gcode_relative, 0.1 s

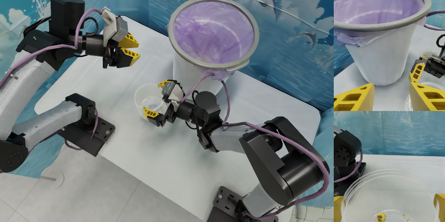R 152 108 154, -5 99 -11, 100 5 4, 93. L 205 197 280, 57 -73 -37, -79 -61 -1, 36. Camera -99 -69 758, 35 18 -92, 49 -87 1

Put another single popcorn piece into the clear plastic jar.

T1 G91 G1 X0.3 Y8.5 Z-2.8 A0.2 B0.5 C0.3 S85.7
T2 G91 G1 X0.0 Y0.0 Z0.0 A0.0 B0.0 C0.0 S36.7
